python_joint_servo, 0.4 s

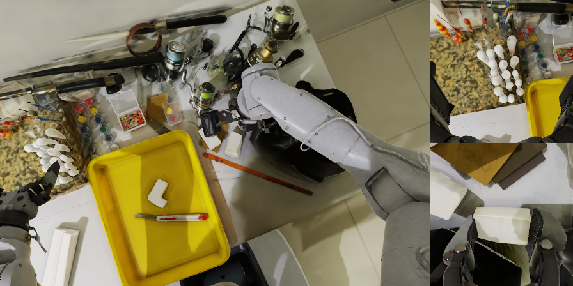R joints -43 -48 34 -81 -48 -47 70, 421 -243 19, 2 11 -99, 99 -15 1, 58. L joints 88 -84 -93 -126 77 -8 -64, 460 242 231, 81 -14 -58, -17 -99 0, 121. Camera 298 -105 907, 9 -5 -99, -39 -92 1
right.servo_j([-0.747, -0.844, 0.589, -1.413, -0.838, -0.829, 1.214])
right.gripper.move(0.058)
left.servo_j([1.538, -1.461, -1.630, -2.203, 1.343, -0.132, -1.119])
left.gripper.move(0.121)

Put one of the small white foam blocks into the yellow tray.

right.servo_j([-0.702, -0.815, 0.599, -1.530, -0.684, -0.777, 1.376])
right.gripper.move(0.051)
